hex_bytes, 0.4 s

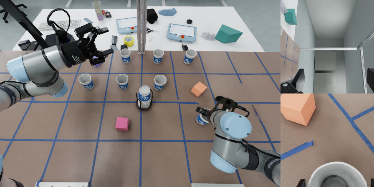R 377 651 237, 25 87 43, 86 -1 -50, 87. L -112 306 405, 86 0 50, 0 -100 0, 88. Camera 734, 0 87 49, 100 0 0

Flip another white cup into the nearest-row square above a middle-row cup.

8CA80368E800800800010800800800800800800003
